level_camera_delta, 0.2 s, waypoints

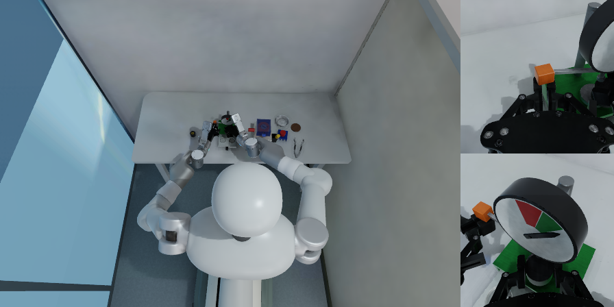R -4 1228 806, -44 47 76, 86 0 50, 31. L -85 1211 818, 30 18 94, 95 0 -30, 5. Camera 1303, 0 89 47, 100 0 0

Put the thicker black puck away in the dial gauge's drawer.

R515499474500500500490 L499498501501500500499
